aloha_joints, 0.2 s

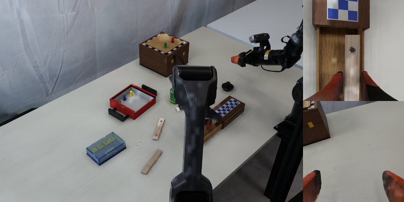R joints -30 94 -15 -31 -49 23, 322 -388 106, 89 -8 -45, -19 -96 -20, 71. L joints -36 116 -70 -35 51 66, 205 -30 50, -24 -34 -91, -97 -2 26, 19. Camera -301 715 870, 56 -54 -63, -70 -72 0
[-0.626, 2.026, -1.215, -0.614, 0.885, 1.147, 0.19, -0.526, 1.642, -0.255, -0.534, -0.852, 0.398, 0.71]

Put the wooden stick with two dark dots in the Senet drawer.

[-0.631, 2.049, -1.197, -0.644, 0.854, 1.177, 0.05, -0.526, 1.642, -0.255, -0.534, -0.852, 0.398, 0.71]
